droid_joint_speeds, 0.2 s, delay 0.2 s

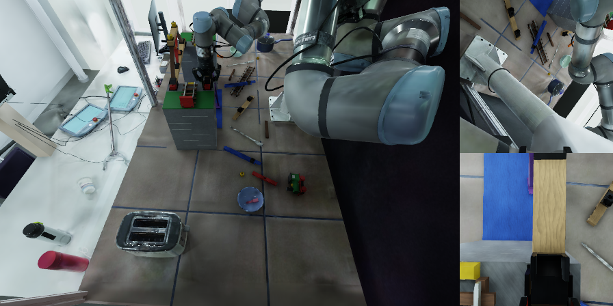R joints 36 11 41 -106 112 -212, 534 244 372, 2 -2 -100, -100 -8 -2, 44. L joints -139 -149 -131 -250 -131 62, 84 391 776, -1 -78 -62, 57 -51 64, 38. Camera 384 1118 1019, 2 -57 -82, -100 -5 1

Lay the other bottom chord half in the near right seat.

[0.03, 0.07, -0.01, -0.07, 0.02, -0.03, 0.50, 0.00, 0.00, 0.00, 0.00, 0.00, 0.00, 0.56]
